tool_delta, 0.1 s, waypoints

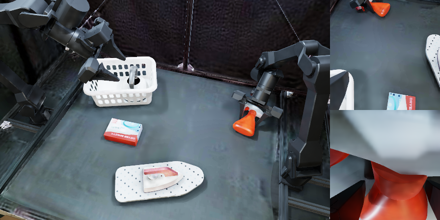R 313 729 537, -34 80 -50, 82 0 -57, 56. L -134 450 523, 75 66 -6, -8 0 -100, 86. Camera 745, 0 78 63, 100 0 0

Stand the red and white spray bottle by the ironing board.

R494501504500501500499 L501500500500500500500
